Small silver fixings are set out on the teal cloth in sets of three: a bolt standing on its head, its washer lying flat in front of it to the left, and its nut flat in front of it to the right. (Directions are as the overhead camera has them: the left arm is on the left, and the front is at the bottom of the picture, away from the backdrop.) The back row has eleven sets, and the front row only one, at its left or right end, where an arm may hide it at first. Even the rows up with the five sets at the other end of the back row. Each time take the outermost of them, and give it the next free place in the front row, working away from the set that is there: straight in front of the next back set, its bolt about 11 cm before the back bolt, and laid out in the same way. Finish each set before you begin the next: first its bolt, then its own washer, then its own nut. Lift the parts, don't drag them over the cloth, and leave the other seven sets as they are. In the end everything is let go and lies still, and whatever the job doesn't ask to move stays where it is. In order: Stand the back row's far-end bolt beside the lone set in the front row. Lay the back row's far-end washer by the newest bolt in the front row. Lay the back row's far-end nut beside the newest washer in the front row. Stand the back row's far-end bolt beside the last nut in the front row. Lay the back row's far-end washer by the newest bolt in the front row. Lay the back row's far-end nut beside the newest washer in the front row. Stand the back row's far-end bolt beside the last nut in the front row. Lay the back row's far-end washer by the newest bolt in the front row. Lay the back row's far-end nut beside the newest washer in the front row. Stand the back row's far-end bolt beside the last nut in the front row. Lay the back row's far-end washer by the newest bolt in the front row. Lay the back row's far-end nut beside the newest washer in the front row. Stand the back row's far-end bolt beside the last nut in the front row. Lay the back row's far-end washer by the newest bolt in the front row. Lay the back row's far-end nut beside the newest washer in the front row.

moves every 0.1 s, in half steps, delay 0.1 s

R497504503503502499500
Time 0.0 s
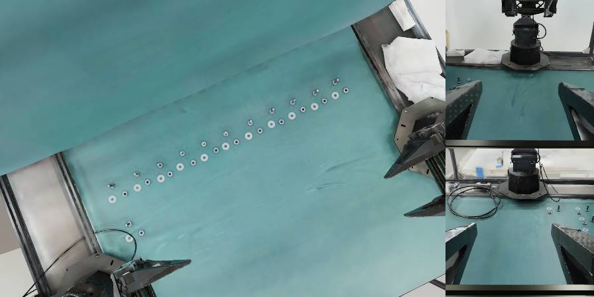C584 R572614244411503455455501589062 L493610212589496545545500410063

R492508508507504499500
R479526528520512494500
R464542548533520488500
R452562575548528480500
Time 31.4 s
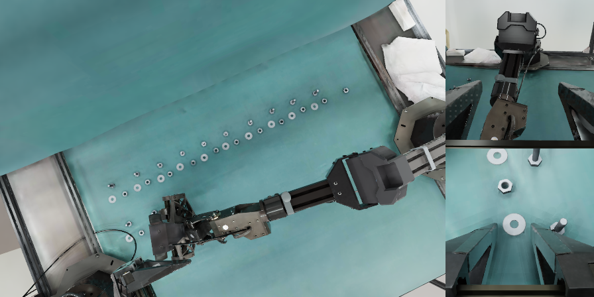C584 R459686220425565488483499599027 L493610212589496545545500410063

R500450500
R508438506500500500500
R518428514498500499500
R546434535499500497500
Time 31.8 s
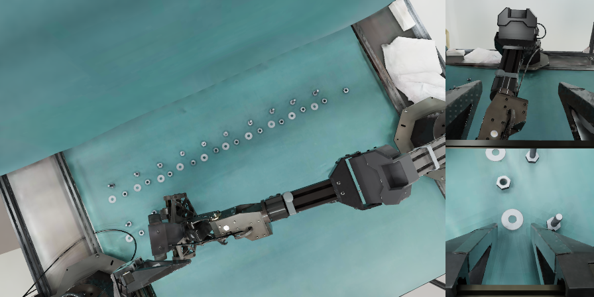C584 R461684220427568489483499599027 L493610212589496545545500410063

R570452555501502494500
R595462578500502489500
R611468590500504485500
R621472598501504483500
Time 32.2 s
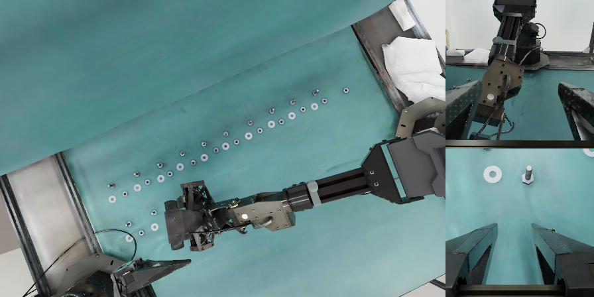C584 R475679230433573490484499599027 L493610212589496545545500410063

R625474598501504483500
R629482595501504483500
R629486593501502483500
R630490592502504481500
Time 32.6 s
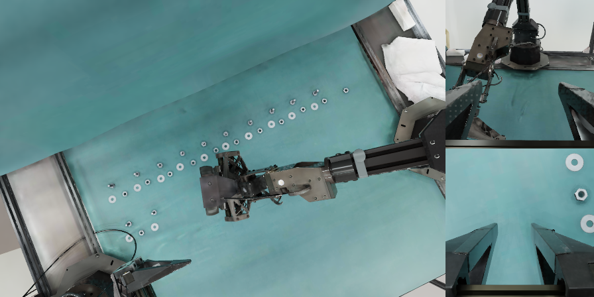C584 R497676247442581492485499599027 L493610212589496545545500410063

R631492594500506480500
R632496592500504480500
R634502593501504478500
R633506595501506478500
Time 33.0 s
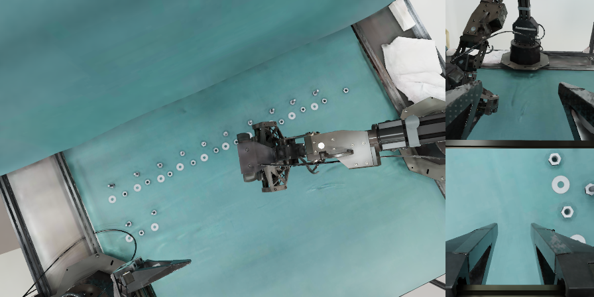C584 R519674263451587494486499599027 L493610212589496545545500410063

R636510594501506477500
R637514592501506477500
R637514592500506476500
R637518590500504476500
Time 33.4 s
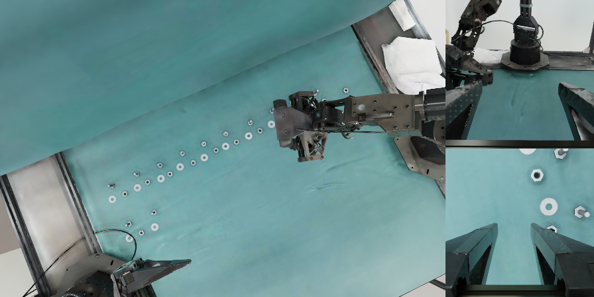C584 R542673280462593497488499599027 L493610212589496545545500410063

R640520589500504474500
R641520587500506474500
R639518587499506473500
R628520577498504475500
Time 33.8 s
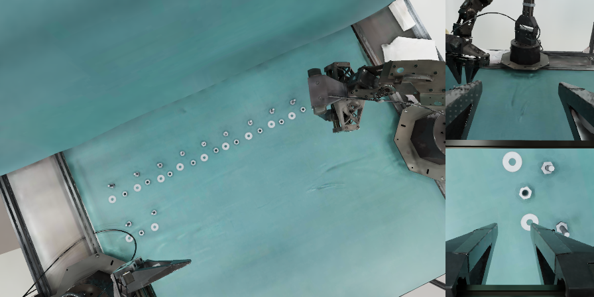C584 R564674297474597499490498599027 L493610212589496545545500410063

R616522570497504477500
R588526547496504483500
R565528531497502488500
R539528510496500489500
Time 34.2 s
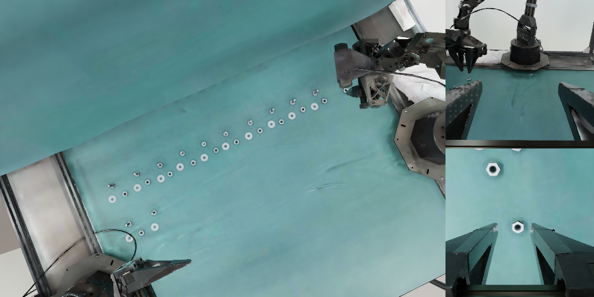C584 R581675310484599500492499600027 L493610212589496545545500410063

R522526499497500492500
R514522493496500494500
R511522490494498493500
R511520490494500493500
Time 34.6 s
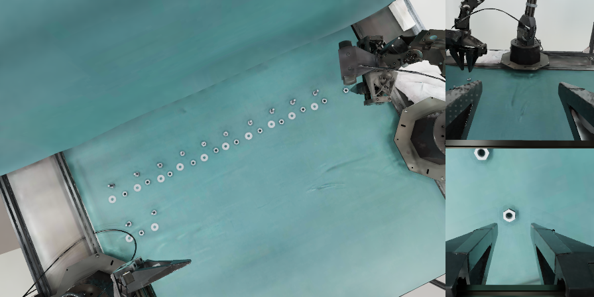C584 R584676312485599501492498600027 L493610212589496545545500410063

R511520490494500493500
R510520491493500495500
R508516492
R504510495
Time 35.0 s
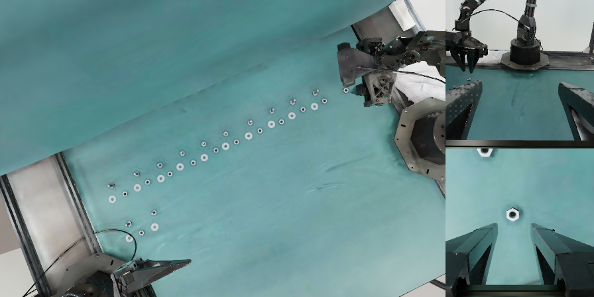C584 R585678311486599499492500600027 L493610212589496545545500410063

R503504499
hold
hold
hold
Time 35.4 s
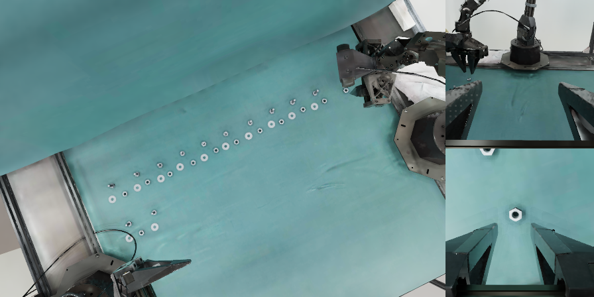C584 R585679311487599498492501600027 L493610212589496545545500410063

hold
R500510500
R500520500503500499500
R499528502
R499534502
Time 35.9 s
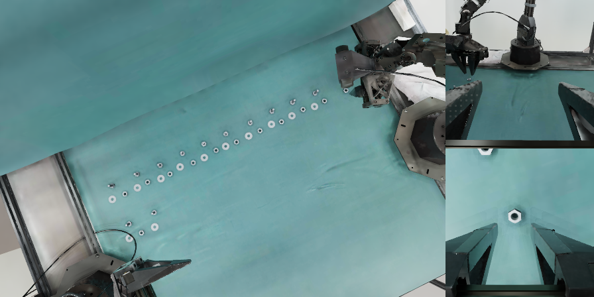C584 R585681311487599499492500600027 L493610212589496545545500410063

R498530499
R496526498
R499518497
R497510497
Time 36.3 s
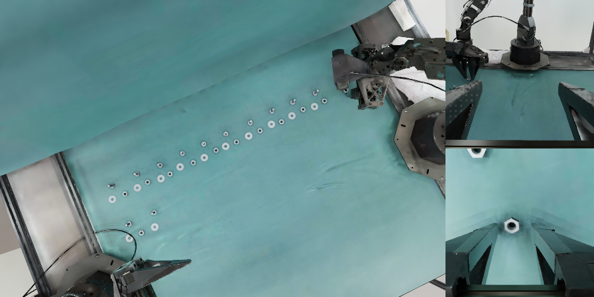C584 R586686311487599499493500600027 L493610212589496545545500410063

R497504497
R499504497
R499504497
R500504496
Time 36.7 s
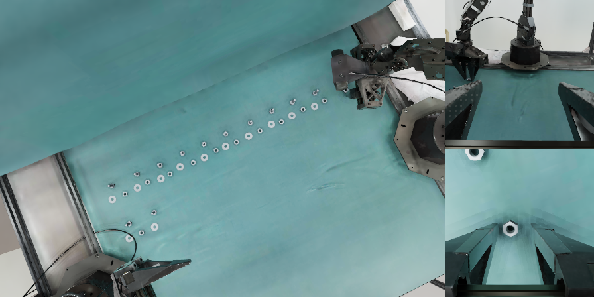C584 R585686311487599500493499600026 L493610212589496545545500410063

R500502496
R502502496
R500502496498498499474
R500504496498498499474
R502502496498498499487
R502502496498500499490
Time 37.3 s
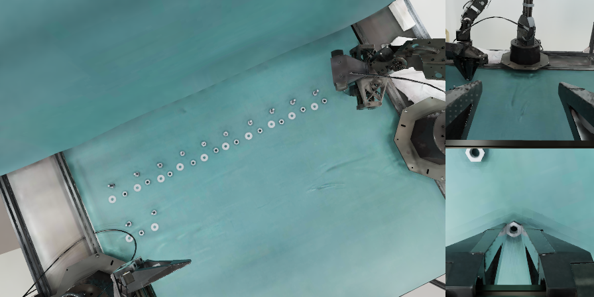C584 R585686311487599499492499600011 L493610212589496545545500410063

R502502496498500499490
R502502496499500497490
R503502497
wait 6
R501492498
R502486496
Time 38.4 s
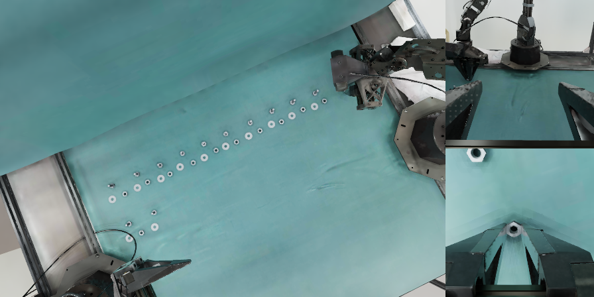C584 R585686311487599499492500600011 L493610212589496545545500410063

R501470498
R495454502
R478446495502500505490
R464446487503500508490
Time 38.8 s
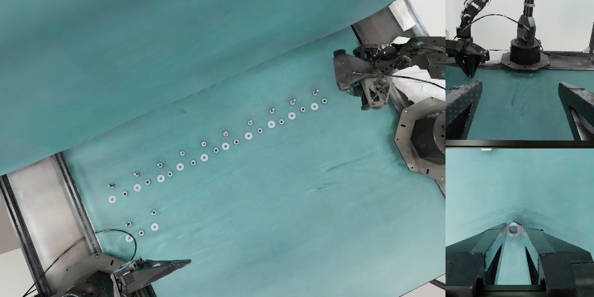C584 R586683310489599497492502600011 L493610212589496545545500410063

R434458462502496512490
R409470443503494514490
R383478423502492516490
R369482415501492518490
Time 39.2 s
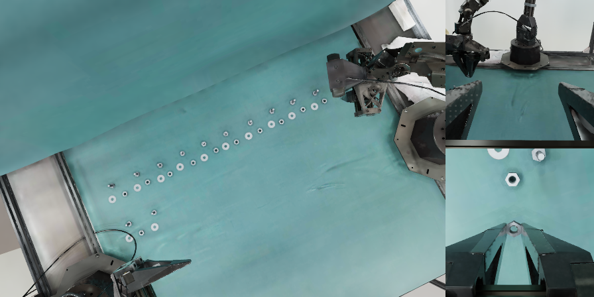C584 R576677303485599498491501600011 L493610212589496545545500410063

R364484410500490520490
R363482408500490520490
R362480407499492522490
R360476406498492521490
